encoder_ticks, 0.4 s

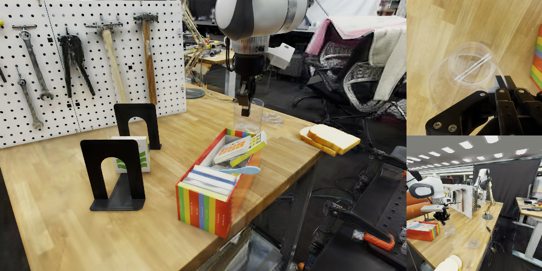R joints 48 28 -42 -133 32 152 -44, 517 11 123, 2 -6 -100, -40 91 -6, 6. Camera 132 528 392, 65 -59 -48, -68 -74 -1
2594,2363,1569,532,2409,3775,1543,6

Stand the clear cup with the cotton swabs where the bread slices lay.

2544,2387,1638,500,2486,3838,1515,0
